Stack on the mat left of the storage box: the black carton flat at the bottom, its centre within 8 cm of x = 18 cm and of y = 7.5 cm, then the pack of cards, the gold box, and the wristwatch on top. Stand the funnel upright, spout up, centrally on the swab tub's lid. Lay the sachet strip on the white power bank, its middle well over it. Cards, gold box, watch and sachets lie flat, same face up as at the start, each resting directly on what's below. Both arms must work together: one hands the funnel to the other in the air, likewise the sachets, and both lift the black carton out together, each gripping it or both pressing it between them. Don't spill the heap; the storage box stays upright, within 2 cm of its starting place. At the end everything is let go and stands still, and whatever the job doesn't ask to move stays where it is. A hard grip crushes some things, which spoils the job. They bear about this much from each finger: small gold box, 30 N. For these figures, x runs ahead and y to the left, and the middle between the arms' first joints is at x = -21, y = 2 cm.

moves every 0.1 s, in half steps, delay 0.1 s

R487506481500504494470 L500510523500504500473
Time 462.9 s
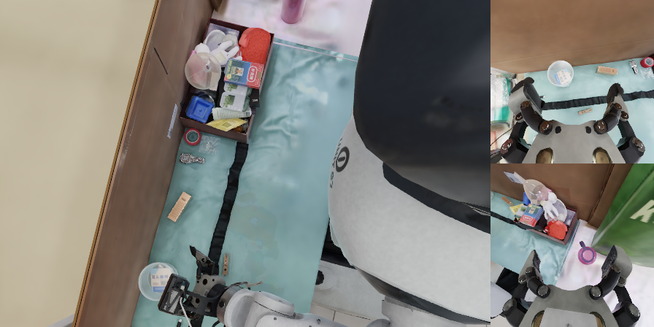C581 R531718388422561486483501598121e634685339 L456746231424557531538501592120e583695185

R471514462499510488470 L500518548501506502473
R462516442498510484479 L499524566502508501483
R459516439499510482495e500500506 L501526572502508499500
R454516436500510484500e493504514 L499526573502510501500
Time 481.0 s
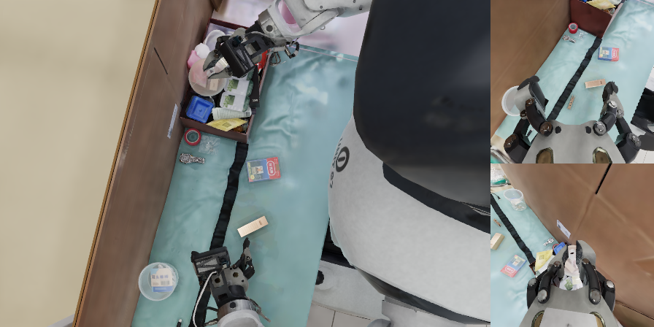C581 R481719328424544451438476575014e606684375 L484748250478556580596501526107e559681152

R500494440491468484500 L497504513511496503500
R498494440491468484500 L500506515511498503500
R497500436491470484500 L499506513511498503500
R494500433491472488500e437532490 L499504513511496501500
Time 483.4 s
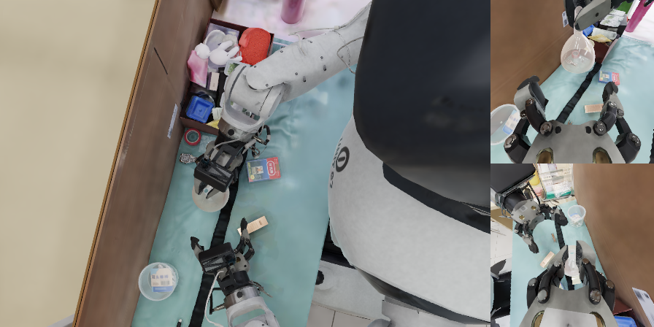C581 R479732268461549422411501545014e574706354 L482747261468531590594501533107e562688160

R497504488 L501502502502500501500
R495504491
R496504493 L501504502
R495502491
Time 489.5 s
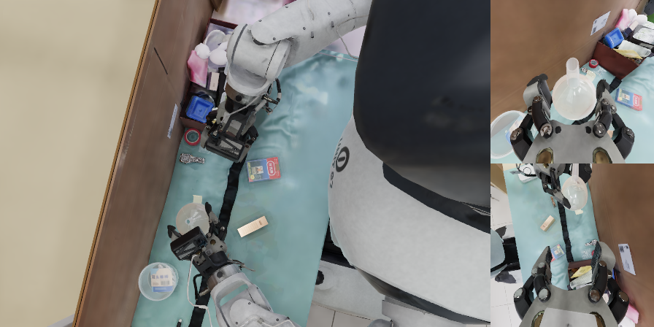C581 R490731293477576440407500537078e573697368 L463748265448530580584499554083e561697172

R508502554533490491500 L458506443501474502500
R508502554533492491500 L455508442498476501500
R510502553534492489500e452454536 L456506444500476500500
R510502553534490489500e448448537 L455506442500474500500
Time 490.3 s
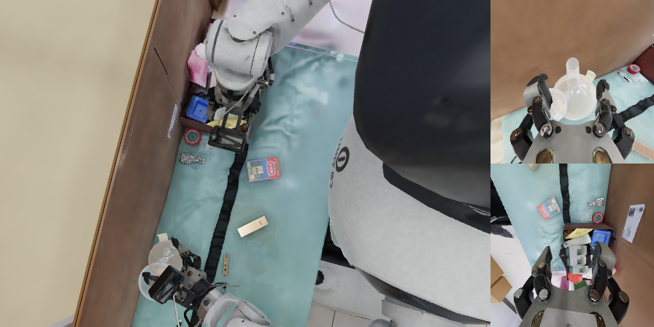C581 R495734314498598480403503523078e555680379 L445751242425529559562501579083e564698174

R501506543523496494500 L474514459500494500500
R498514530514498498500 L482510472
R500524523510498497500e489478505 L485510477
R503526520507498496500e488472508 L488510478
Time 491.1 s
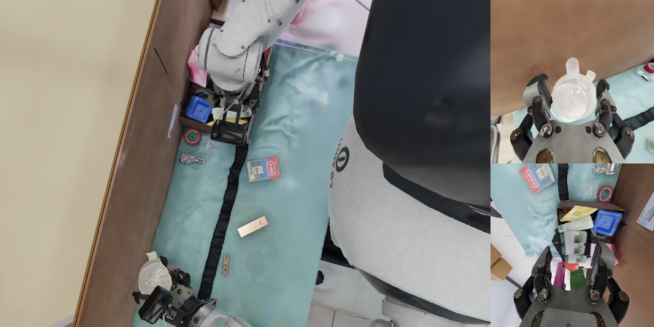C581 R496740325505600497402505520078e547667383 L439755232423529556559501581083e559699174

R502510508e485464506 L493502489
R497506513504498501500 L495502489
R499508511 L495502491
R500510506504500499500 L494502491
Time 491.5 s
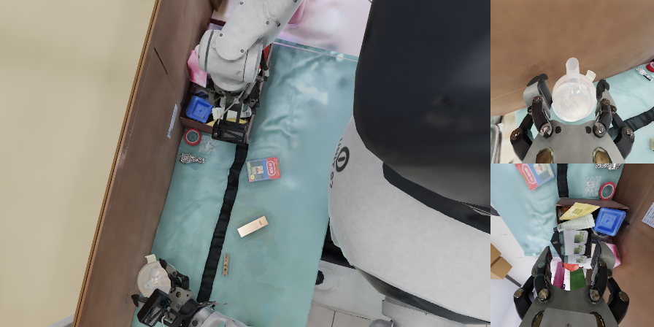C581 R496742326505600499402505519078e546663384 L438756230423529556559501581083e559699173

R499506504e485474500 L494500493
Re486472502 L497500495
R497498505
hold
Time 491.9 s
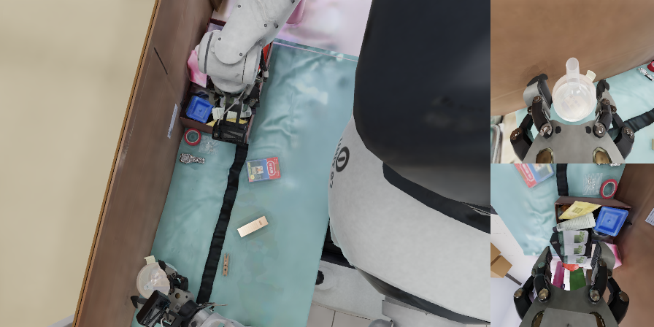C581 R497743327506600500402505519078e544660384 L437756230423529556559501581083e558699173

hold
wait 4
R500512500 L499504498
R498524501 L499510498500498500500
R501540502 L500516500
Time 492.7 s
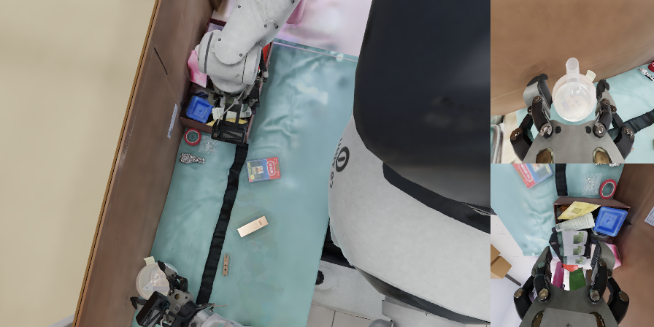C581 R496744327505600500402505520078e544660384 L437757229422529556558501581083e558699173

R502548501500498500500 L501520502
R504544501e490502492 L501520502500498500500
R504536501e488498493 L502518501
R499518502 L503512503
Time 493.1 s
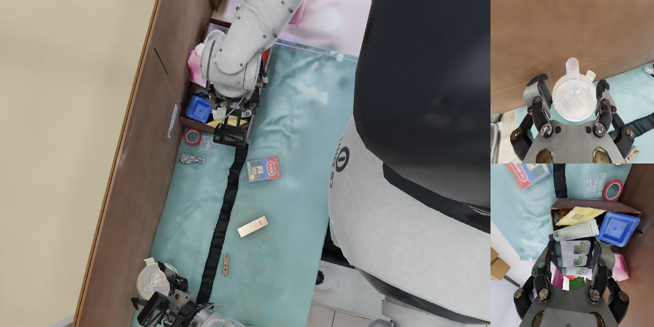C581 R496752327505600500402505519078e543662383 L437760228421529555557501582083e557699174

R499506502 L501506504
L501500504
L501500504
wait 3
R500502500500500500494
R500502500500500500494
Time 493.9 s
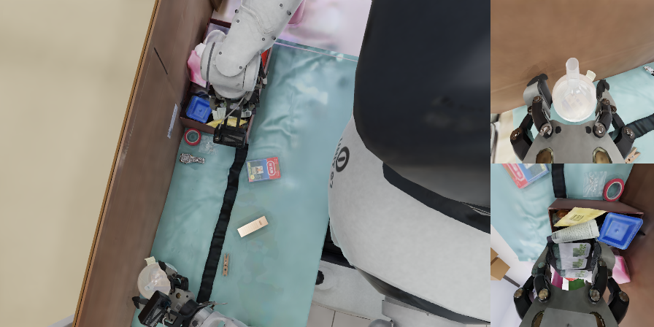C581 R496754327505600500402505519078e542662382 L437761229421529555557501582083e557700175

R500500500499500498492
R501500502499500498495
hold
hold
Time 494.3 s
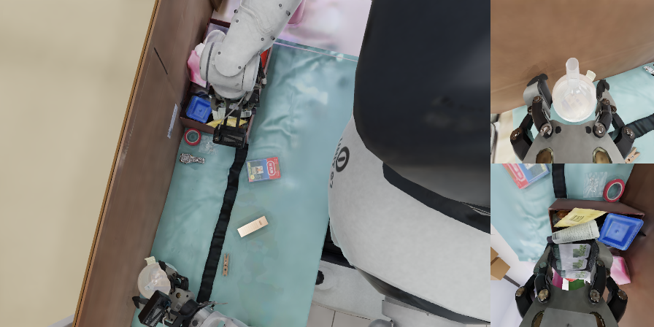C581 R496754327505600500402505519071e542662382 L437761229421529555557501582083e557700175

hold
hold
R500500500500500500494 L502500499500500500519
R500500500500500500494 L500500500500500500519
R502500499500500500488 L500500500500500500514
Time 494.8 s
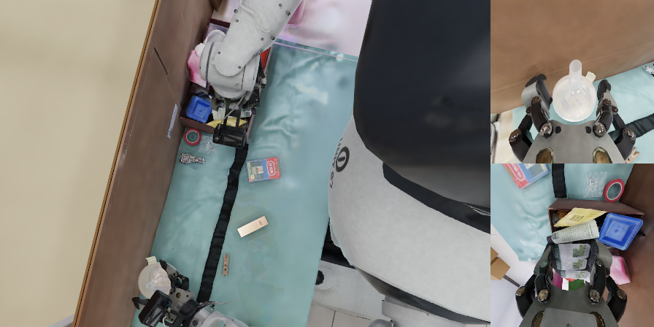C581 R496754327505600500402505519069e542662382 L437761229421529555557501582093e557700175

R502500499500500500488
R502500499500500500494
R502500499500500500494
R502500499500500500494
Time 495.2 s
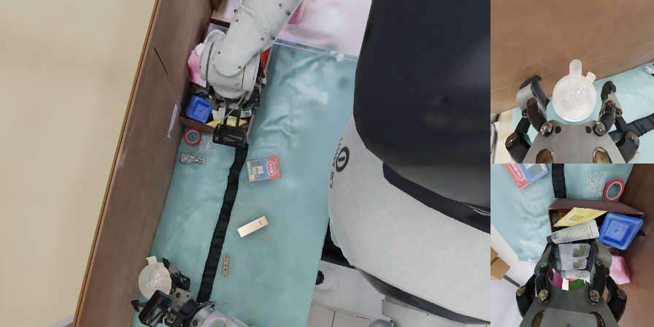C581 R496754327505600500402505519068e542662382 L437761229421529555557501582102e557699175

R502498499500500500504 L511494493
R502494499 L521488484
R503486497 L536480472
R502478493500500500504 L546476465
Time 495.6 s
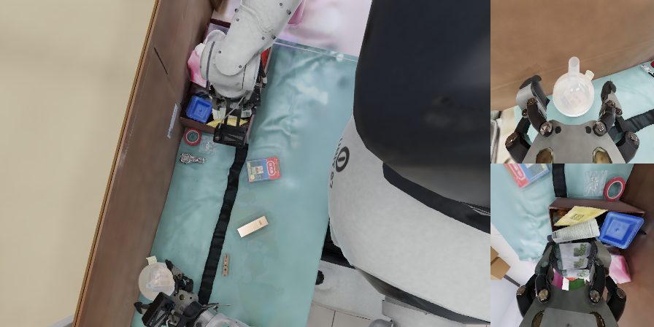C581 R497753327506600500402506519065e542662383 L440759227421529555557501582102e560698173

R499470488 L547476467
R496468486 L540478471
R497472488e490474501 L531480477
R498482492e488472501 L517488487
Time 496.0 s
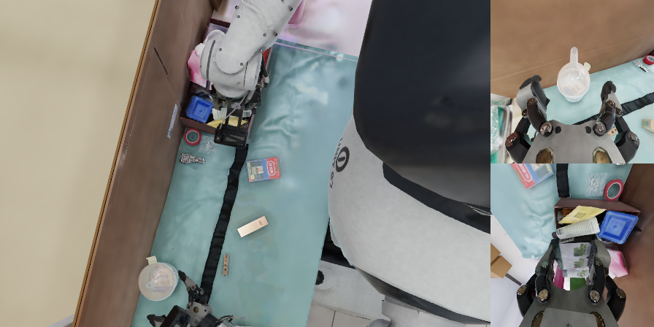C581 R497748326506600500402506519064e542660383 L448755221421529554557501582102e567693168

R496484493 L514490490
R497484490 L513488488
R497484490 L515490488
R498486492 L512492491
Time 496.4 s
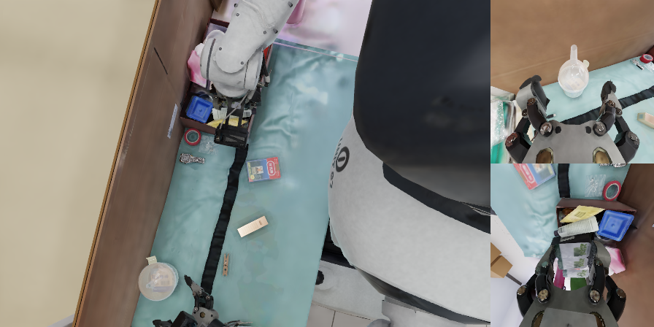C581 R498746325506600500402506519064e541656383 L451753219421529554557501582102e571691166

R496488493e489480499 L510492491
R496490493e489476499 L508492492
R497490495 L507492494
R498490492 L507492494
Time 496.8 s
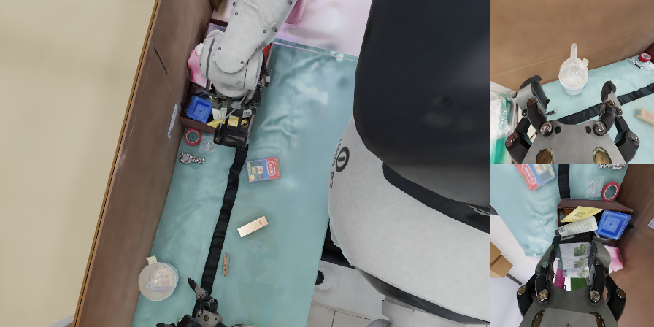C581 R497744325506600500402506519064e540653383 L453752218421529554557501582102e572689165

R500492492 L507492494
R498494494 L505494495
R497494495e493484498 L501496498
R497496495e493484498
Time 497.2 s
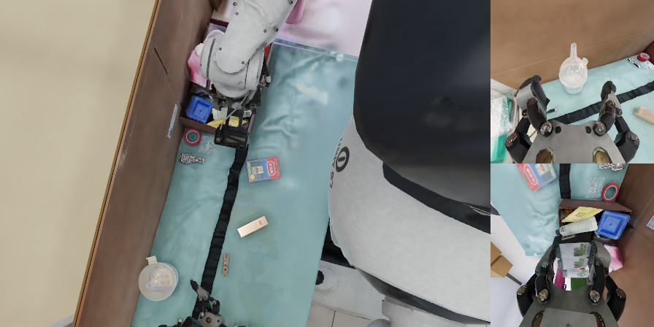C581 R498743324506600500402506519064e539653383 L455751217421529554557501582102e574688165

R497496497
hold
hold
hold
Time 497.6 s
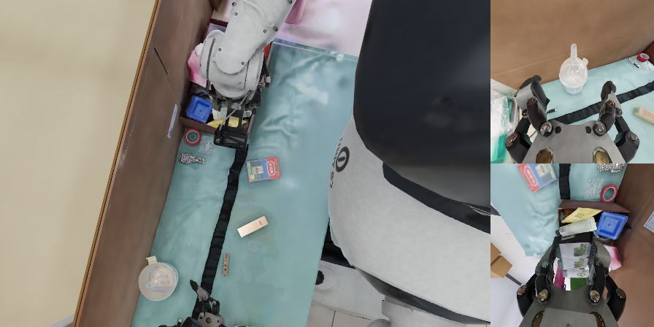C581 R497742324506600500402505519064e539651383 L454751217421529555557501582102e574688165

hold
hold
hold
hold
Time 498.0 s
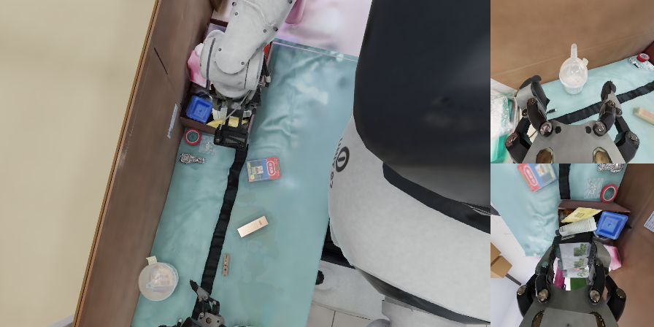C581 R497742324505600500402505519064e539651383 L454751217421529555557501582102e574688165

R501500496496506499500 L507500502498502499495
R502500493493514498500 L512498507498502499495
R502498491489526497500 L518498512495504497494
R503500489484534496500 L523500515493506496500
R504500491484534494500 L525498516493506496500
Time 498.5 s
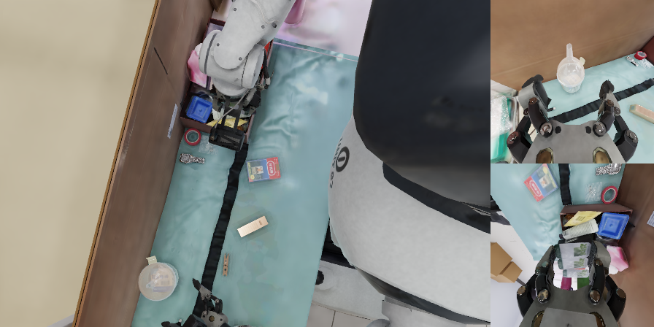C581 R498742321507600493405509531064e540651384 L457751219423531556559502581096e575687164

R506500490484534494500 L526498518493506496500
R503498489482534495500 L526498520495506495500
R506500490482534495500 L526498520495506495500
R506500490484536494500 L528500517493506496500
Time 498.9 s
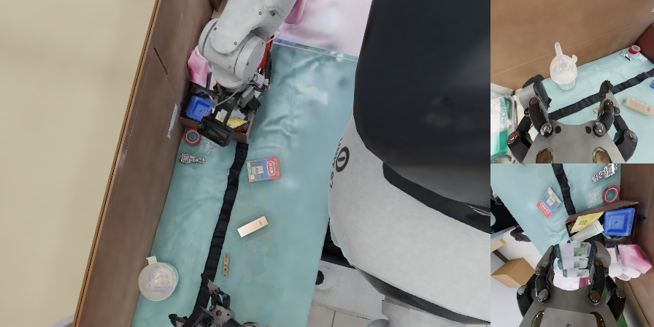C581 R498741318507597478416518552064e545653386 L462750222426536557562504578095e577684162

R507500488484534494500 L528498517493508496500
R505498486484532496500 L526498518495508495500
R507498488484534494500 L526498518495506495500
R507500488484534494500 L528500517493506496500
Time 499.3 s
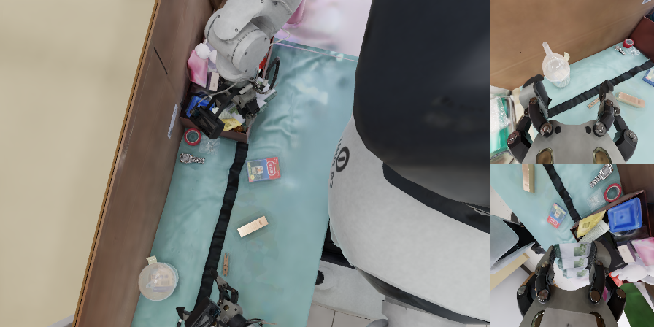C581 R499740314504594466433528569064e550655389 L467750226430540559566505575095e579682161

R506500490484534494500 L528498517493506496500
R507500486484534494500e536522509 L526498518493506496500
R507500486486536493500e535522507 L526498520495506495500
R507502481486536493500 L526498518495506495500
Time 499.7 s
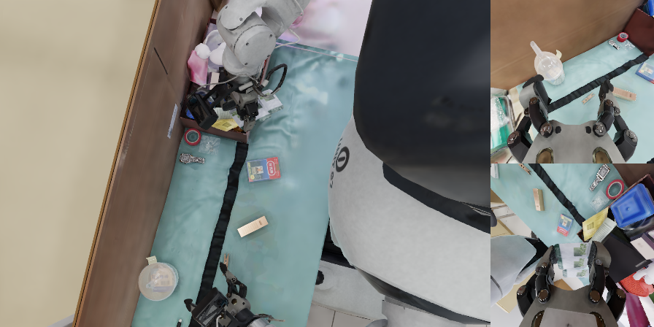C581 R499740311497589455453538580064e556657390 L472749229434545560569507572095e581679160

R505502480488534493500 L526498518493506496500
R502504479490534492500 L526498518493506496500
R502504477492536494500 L528498517495506495500
R501506473496536493500 L528498517495506495500
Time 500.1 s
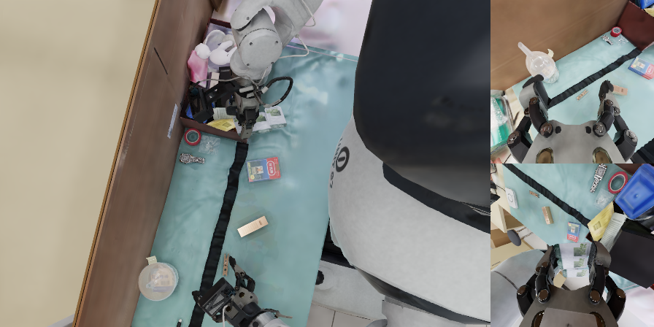C581 R498740307488586450477547586064e559661391 L477749233438550560572508569095e582677159

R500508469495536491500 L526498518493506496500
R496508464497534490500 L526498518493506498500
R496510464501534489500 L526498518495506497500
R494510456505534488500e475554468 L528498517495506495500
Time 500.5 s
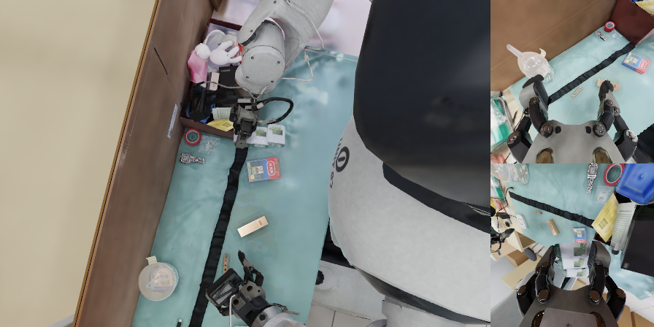C581 R496742302480587454504548588063e558665388 L483749236441554561575509565095e583675158

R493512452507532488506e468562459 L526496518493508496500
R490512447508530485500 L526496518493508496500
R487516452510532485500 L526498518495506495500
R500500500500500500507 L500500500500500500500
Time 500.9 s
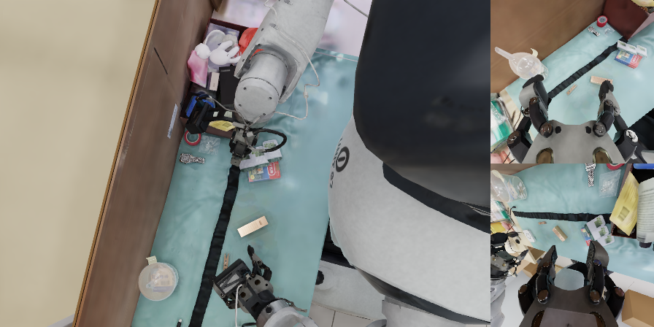C581 R495744291479590461529544585058e550671382 L488748239446558561579509561095e584674157

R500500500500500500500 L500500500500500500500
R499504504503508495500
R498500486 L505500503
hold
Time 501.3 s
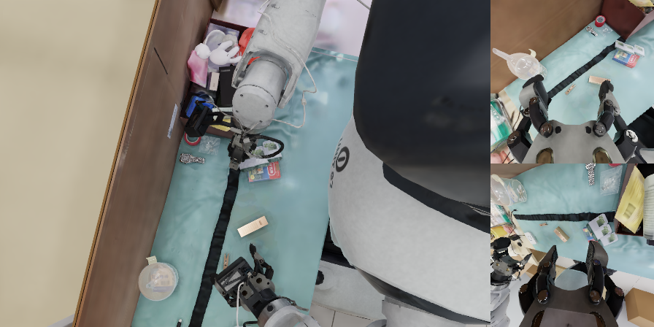C581 R494744290480590462531543585056e544668381 L488748240446558561579509561095e584674157

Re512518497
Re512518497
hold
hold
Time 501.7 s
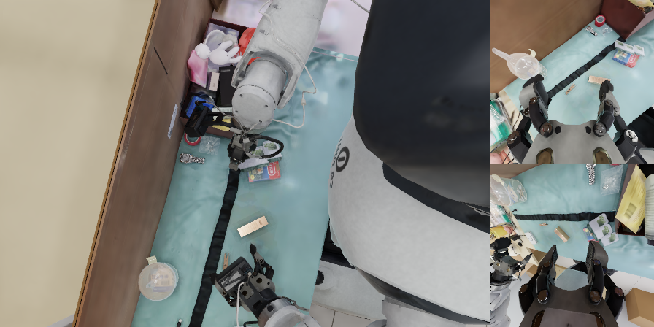C581 R494744290480590462531543585056e545669381 L488748240447559561579509561095e584674157

hold
hold
hold
hold
